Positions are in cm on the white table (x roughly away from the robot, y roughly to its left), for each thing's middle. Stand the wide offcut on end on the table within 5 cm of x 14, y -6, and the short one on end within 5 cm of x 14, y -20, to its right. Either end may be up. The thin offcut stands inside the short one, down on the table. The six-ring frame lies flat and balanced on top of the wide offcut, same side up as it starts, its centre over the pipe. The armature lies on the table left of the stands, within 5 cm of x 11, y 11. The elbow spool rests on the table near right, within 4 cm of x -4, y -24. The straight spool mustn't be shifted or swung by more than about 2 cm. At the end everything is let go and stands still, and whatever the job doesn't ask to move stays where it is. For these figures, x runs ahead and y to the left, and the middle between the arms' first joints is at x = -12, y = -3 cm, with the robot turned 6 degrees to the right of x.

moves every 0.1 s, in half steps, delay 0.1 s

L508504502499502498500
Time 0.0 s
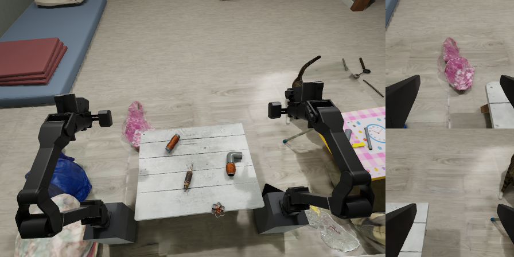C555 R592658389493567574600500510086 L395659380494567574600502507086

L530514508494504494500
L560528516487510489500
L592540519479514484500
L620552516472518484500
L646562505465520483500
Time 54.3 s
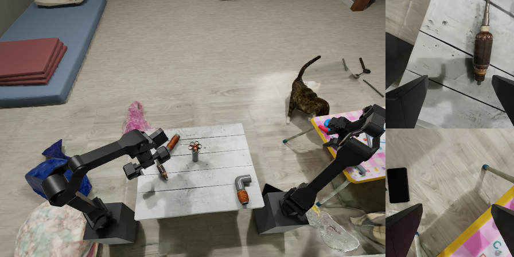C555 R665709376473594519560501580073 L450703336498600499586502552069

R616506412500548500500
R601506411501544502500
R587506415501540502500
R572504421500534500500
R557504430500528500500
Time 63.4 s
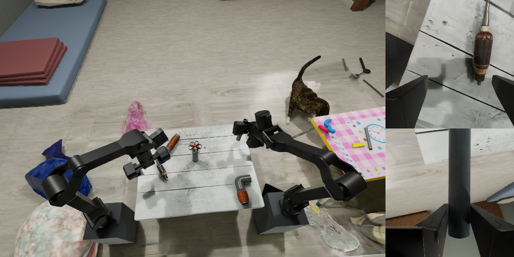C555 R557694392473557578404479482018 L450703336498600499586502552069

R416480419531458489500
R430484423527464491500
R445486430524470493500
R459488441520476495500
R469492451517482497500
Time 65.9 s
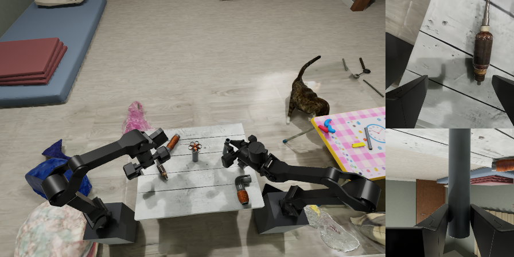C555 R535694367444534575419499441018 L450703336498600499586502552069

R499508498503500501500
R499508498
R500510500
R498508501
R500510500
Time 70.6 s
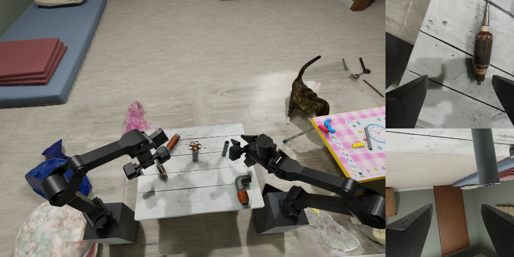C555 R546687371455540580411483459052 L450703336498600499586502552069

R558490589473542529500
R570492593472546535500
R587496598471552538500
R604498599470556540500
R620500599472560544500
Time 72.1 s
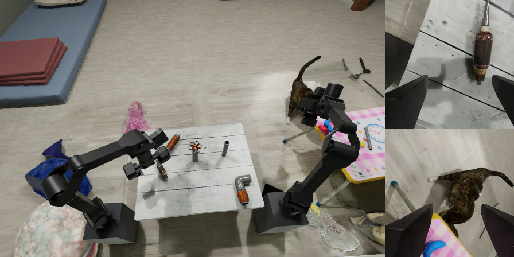C555 R653695418518574565539434564052 L450703336498600499586502552069

R688534430506574550500
R674534418509572548500
R659532408512568544500
R642532402511562540500
R626532402509558536500
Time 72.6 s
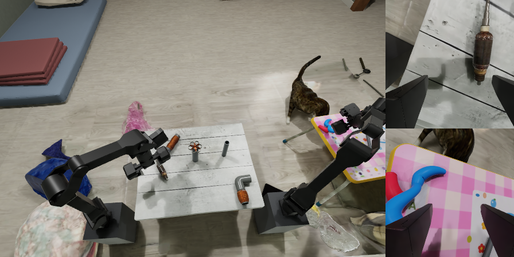C555 R697703398525580555590459518052 L450703336498600499586502552069

R605530407510552533500
R588524412512546528500
R571520419510538522500
R552516435507530517500
R537512453505522513500
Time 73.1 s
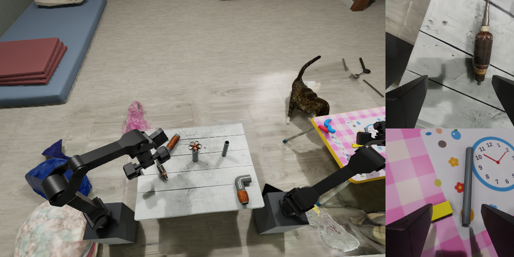C555 R720710376528582550596483476052 L450703336498600499586502552069

R520506475504512507500
R507502489502504503500
hold
hold
hold
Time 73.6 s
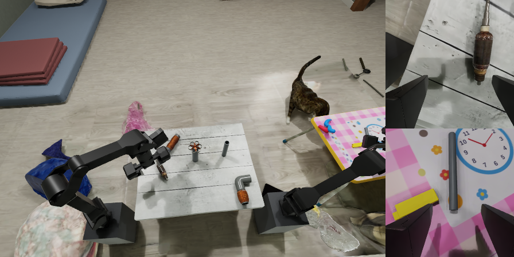C555 R724712371527582549594488468052 L450703336498600499586502552069

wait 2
R502508503500500500494
R503516505500498500494
R506520503500498500495
R505518504500498500489
R505516504500498500488
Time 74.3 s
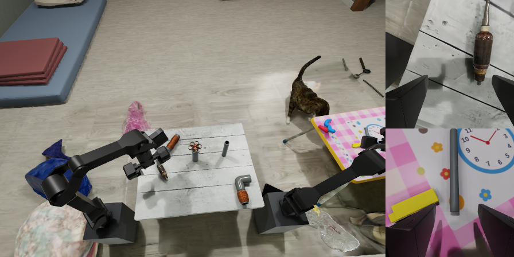C555 R724715372527583550594488469037 L450703336498600499586502552069

R505514504
R503514505
R504512502
R502512503
R501510502
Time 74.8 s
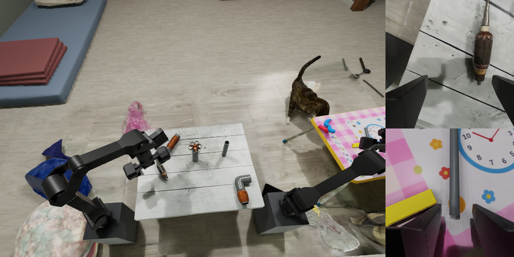C555 R725718373526582550595488470033 L450703336498600499586502552069

R502510503
R501510502
R501506502
R503506501
R503508501
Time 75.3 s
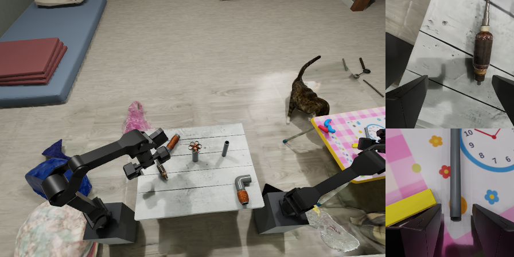C555 R725720373526582550595488470033 L450703336498600499586502552069

R502508503
R502508503
R501508502
R501508502
R501508502
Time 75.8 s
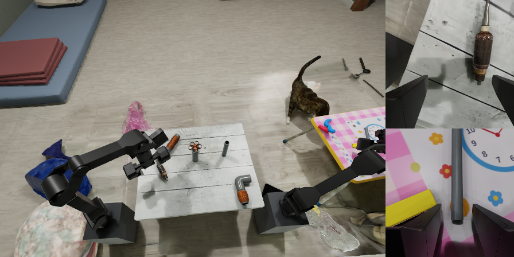C555 R725722374526582550595488470033 L450703336498600499586502552069

R503508501
R500506500500500500494
R500502500500500500494
R500500500500500500488
R500500500500500500488
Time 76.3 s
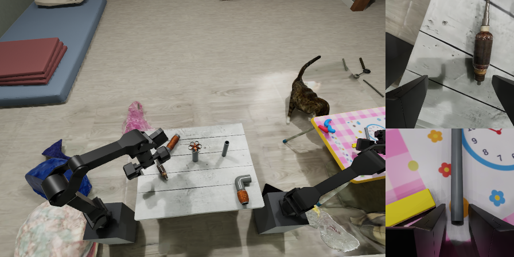C555 R726723374526582550595488470022 L450703336498600499586502552069

R500500500500500500488
R500500500500500500492
R500500500500500500495
R500500500500500500494
R500500500500500500495
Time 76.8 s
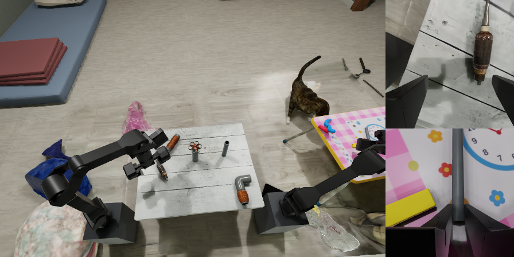C555 R726723374526582550595488470010 L450703336498600499586502552069

R500500500500500500495
R500500500500500500504
hold
hold
hold
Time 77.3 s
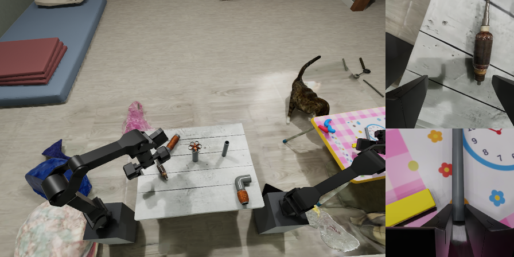C555 R726723374526582550595488470010 L450703336498600499586502552069

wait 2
R500492500
R500484500
R500476500
R500472500
R500472500
R500472500
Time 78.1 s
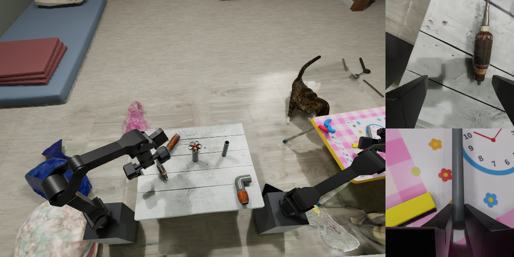C555 R726719374526582550595488470010 L450703336498600499586502552069

R500482500
R500494500
hold
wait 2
R496500505499498498500
R486494520497490495500
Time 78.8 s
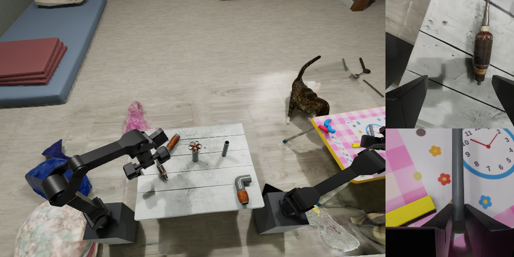C555 R726716374526582550595488470010 L450703336498600499586502552069

R469486539495482491500
R453476559492472486500
R435468575490464483500
R416462590490458478500
R396456600489450474500
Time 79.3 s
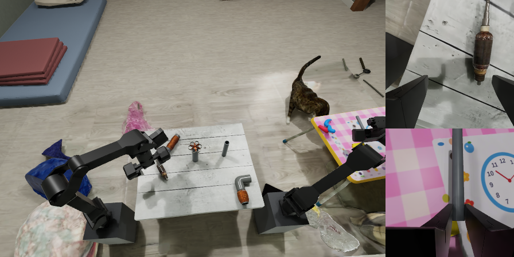C555 R715710388524583551597477492010 L450703336498600499586502552069

R377454603487442470500
R360448602487438466500
R342442599489432460500
R324442591489428458500
R309442581491424457500
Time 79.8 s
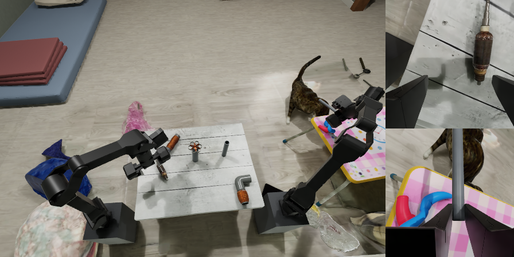C555 R681697413518581555576453545010 L450703336498600499586502552069

R297440565493422456500
R289440546495420452500
R284442526499418450500
R281444505500418449500
R285444484505418449500
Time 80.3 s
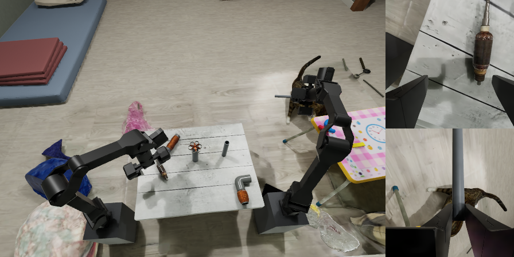C555 R628682426508578562506437578010 L450703336498600499586502552069

R292446464508418449500
R306452444510420450500
R318454430513422451500
R333458416516424452500
R349462407518426455500
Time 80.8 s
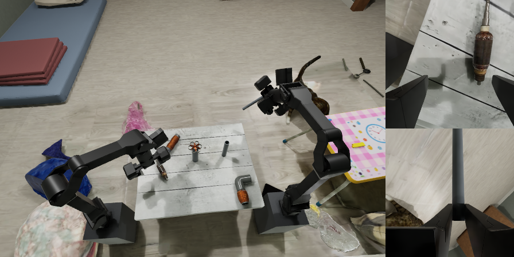C555 R578669414491572569431446548010 L450703336498600499586502552069

R368468401519430457500
R385470398521434460500
R403476397522440462500
R419478401522444466500
R435482408522450471500
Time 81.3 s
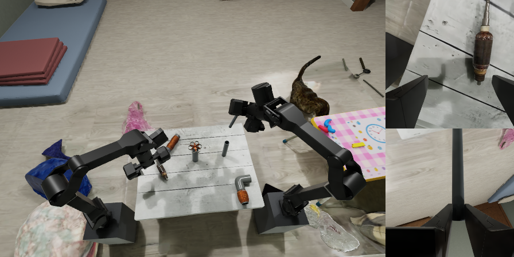C555 R548660389473565571405473488010 L450703336498600499586502552069

R447486417520456475500
R460488426519462477500
R468490437518468483500
R478494450513474486500
R484496465508482491500
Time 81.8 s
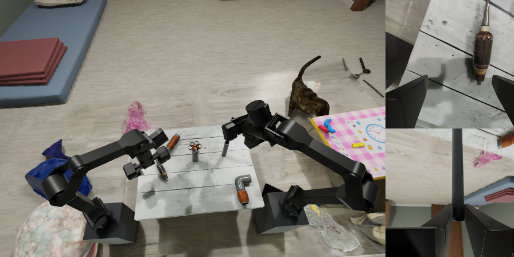C555 R536657370459560569412495452010 L450703336498600499586502552069

R492498479506490494500
R498500492
hold
hold
hold
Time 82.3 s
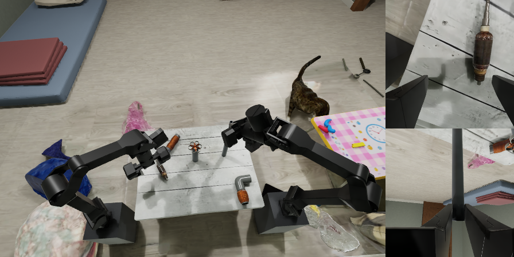C555 R535656366457559568416500446010 L450703336498600499586502552069

hold
R502504499501500502500
R504508500504500502500
R504512500
R502512499
R502512499501500502500
R502510499
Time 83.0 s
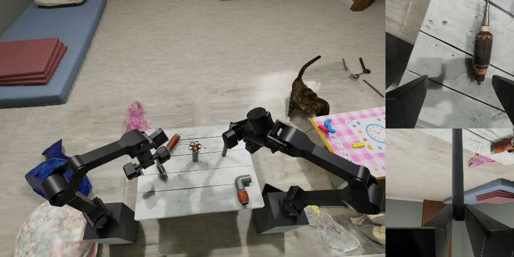C555 R536658366456557569416500446010 L450703336498600499586502552069

R500510500
R502510499
R502510499
R499510498
R500508500
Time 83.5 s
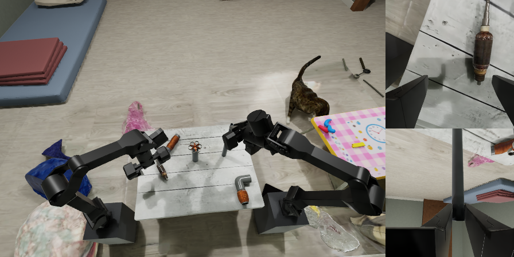C555 R536660366456556570416500446010 L450703336498600499586502552069

R500510500
R500510500
R499510498
R500510500
R500508500
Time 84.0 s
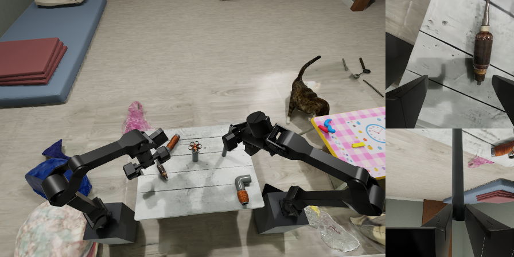C555 R536662366456556570416500446010 L450703336498600499586502552069

R500504500
hold
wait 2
R500514500
R502526499
R502522499
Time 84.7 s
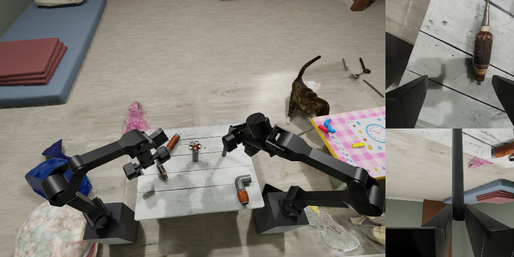C555 R536665366456556570416500446010 L450703336498600499586502552069

R499520498
R500526500
R500522500
R500520500
R500526500
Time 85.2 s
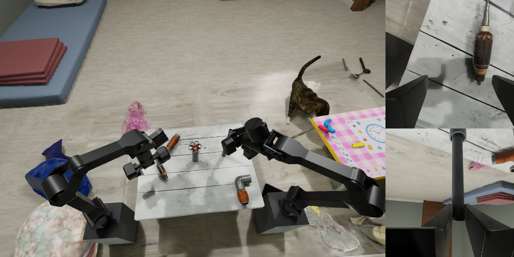C555 R536670366456557570416500446010 L450703336498600499586502552069

R500522500
R500520500
R500526500
R500520500
R500520500
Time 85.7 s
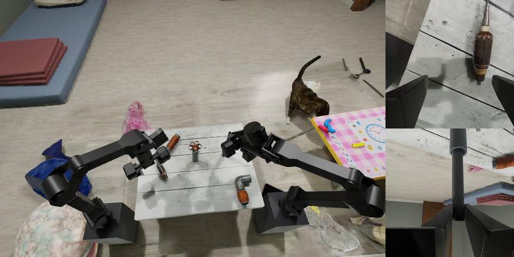C555 R536676366456556570416500446010 L450703336498600499586502552069

R498524501
R498520501
R500518500
R500520500
R500520500
